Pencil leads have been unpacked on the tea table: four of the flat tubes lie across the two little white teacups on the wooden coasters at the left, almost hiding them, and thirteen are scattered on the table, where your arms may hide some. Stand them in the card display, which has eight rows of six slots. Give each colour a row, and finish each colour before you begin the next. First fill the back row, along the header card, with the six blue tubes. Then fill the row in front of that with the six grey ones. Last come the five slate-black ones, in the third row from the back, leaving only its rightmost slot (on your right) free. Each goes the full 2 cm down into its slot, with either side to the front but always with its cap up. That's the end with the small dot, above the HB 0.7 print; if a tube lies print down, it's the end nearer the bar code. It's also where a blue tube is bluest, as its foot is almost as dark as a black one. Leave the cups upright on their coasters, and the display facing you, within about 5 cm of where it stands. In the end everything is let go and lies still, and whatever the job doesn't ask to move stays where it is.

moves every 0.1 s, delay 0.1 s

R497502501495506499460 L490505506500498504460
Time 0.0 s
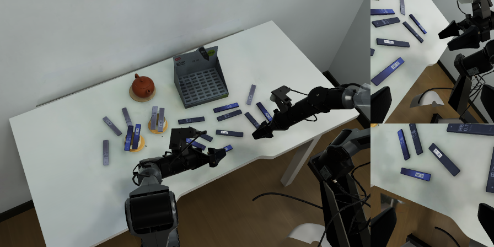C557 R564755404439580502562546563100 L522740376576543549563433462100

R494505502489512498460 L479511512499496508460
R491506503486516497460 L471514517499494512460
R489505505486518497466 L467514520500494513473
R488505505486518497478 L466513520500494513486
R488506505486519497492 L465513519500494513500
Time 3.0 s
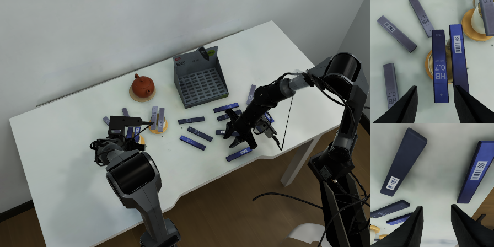C557 R539774402457588481547504412033 L450764396505583556600499492040

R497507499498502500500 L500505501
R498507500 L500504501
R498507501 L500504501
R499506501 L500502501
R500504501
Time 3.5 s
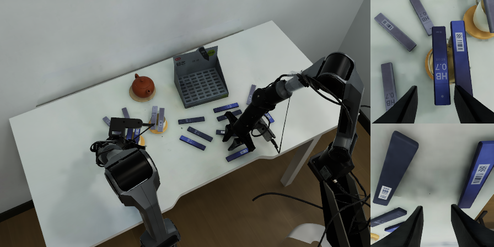C557 R538777402457588479544501410033 L450766396505583556600500492040

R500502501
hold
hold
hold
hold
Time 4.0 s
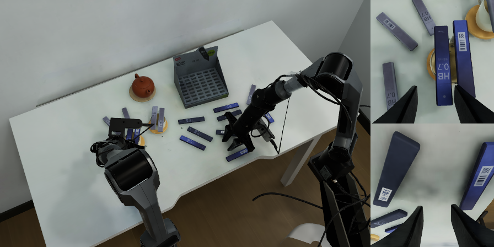C557 R538777402457588480544501410033 L450766397504583556600500493040

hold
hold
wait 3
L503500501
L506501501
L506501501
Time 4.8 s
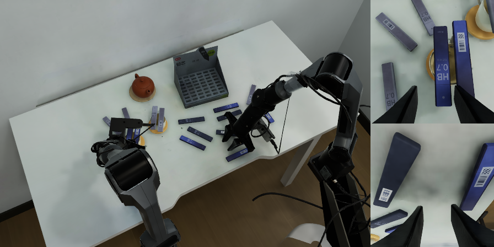C557 R538777402457588480544501410033 L450766397504583556600500493040

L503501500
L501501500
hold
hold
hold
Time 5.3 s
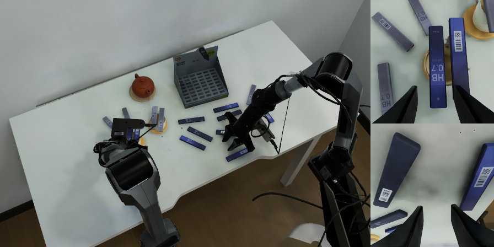C557 R538777402457588480544501410033 L452767397503583556600500493040

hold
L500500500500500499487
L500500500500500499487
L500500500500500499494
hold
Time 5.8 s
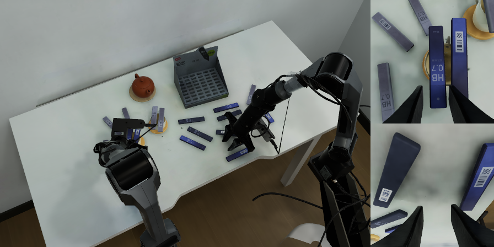C557 R538777402457588480544501410033 L452767397503583556600500493028

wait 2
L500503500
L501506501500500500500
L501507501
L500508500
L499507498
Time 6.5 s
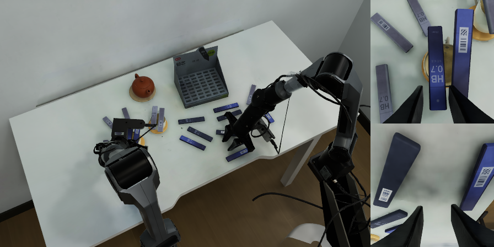C557 R538777402457588480544501410033 L452768397504582557600500493028

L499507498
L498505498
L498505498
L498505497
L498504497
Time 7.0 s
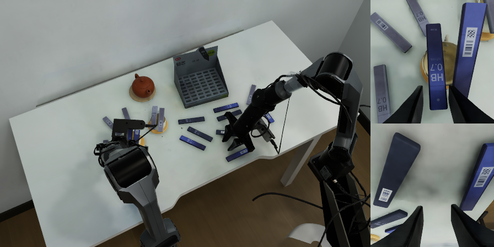C557 R538777402457588480544501410033 L452769398504582557600500493028

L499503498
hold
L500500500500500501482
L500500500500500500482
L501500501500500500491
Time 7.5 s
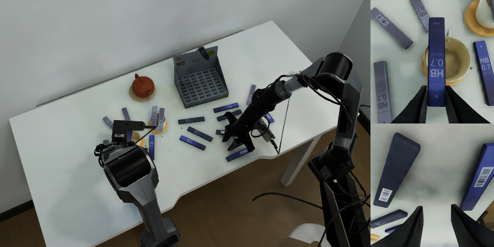C557 R538777402457588480544501410033 L451770397503583556600500494018

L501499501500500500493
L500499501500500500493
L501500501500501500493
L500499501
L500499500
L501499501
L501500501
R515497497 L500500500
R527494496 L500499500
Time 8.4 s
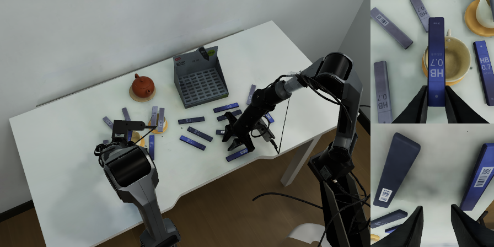C557 R539778402457588480544501410033 L451770397503583556600501494018

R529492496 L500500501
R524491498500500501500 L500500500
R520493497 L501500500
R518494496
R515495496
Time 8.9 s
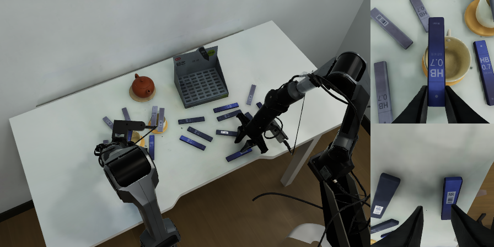C557 R550777400459589480544500410033 L451770397503583556600501493018

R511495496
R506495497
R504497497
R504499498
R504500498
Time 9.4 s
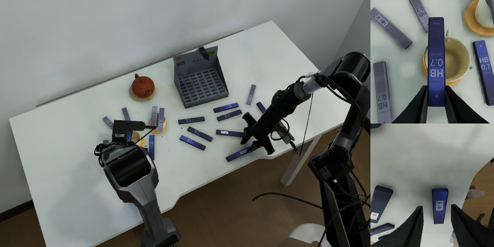C557 R555777399459589480544500410033 L452770397503583556600501493018

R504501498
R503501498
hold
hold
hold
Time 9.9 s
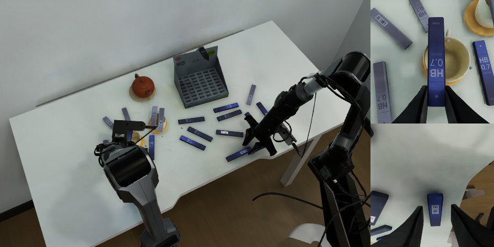C557 R556778398458588479545501411033 L452770397504583556600501493018

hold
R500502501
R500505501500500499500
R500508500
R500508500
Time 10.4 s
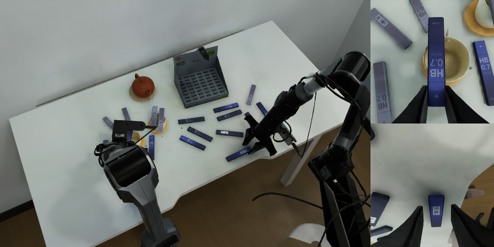C557 R556779399458588479545500410033 L452770397504583556600501493018

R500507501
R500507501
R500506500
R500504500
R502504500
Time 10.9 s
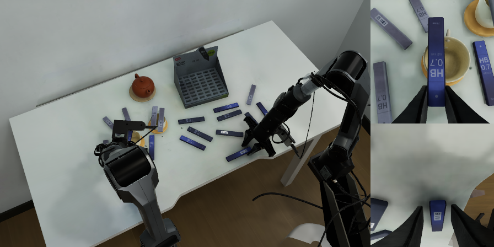C557 R556780399457588479544501410033 L452770397504583556600501493018

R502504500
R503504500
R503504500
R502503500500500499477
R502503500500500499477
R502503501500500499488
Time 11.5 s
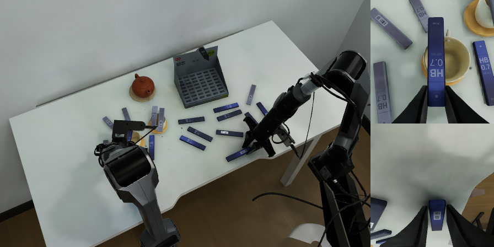C557 R555780399457588479545500410020 L452770397504583556600501493018

R503503500500500499493
R502503500500500499493
R502503500500500499493
R502503500
R502503500
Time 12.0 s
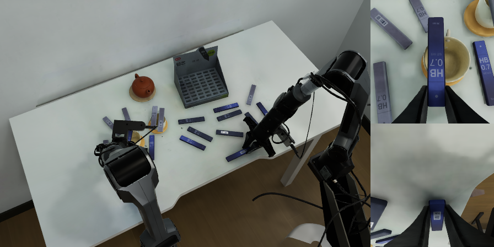C557 R555780399457588479545501411017 L452770397504583556600501493018

R502503500
R502503500
R503503500
R503503500
R502503500
R502503500
R502503500
R502503500
R502503500
R503503500
R503503500
R502493500
R503484500
R501478503504500500490
R496473507510497503490
R490475514516496506490
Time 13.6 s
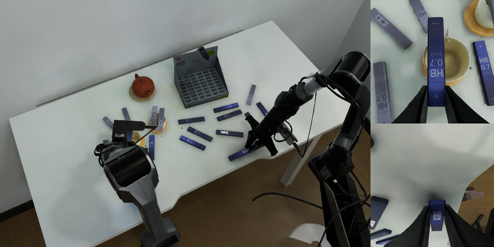C557 R557778399459589481545501411017 L452770397504583556600501493018

R486477519520494508490
R484479525523493508490
R482479528524493508490
R480478531525493507490
R478477534525494506490
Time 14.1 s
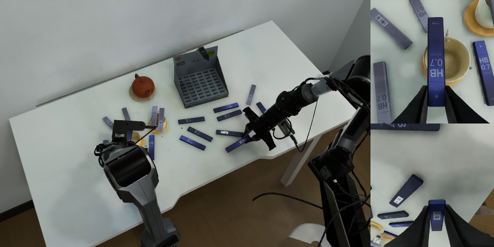C557 R554773407455589501552527419017 L452770397504583556600501493018

R475476536525494505490
R474476537525494504490
R474476536526493502490
R474477535526493500490
R474475535526493499490
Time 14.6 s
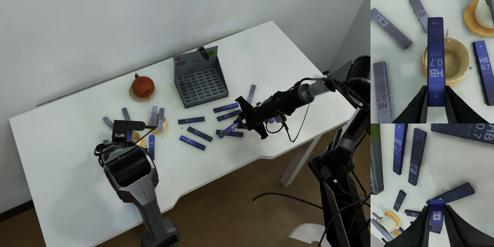C557 R547767420452584525558552437017 L452770397504583556600501493018

R475473534525494498490
R475470533525494498490
R474469532525494498490
R473468531525495497490
R473468531524495496490
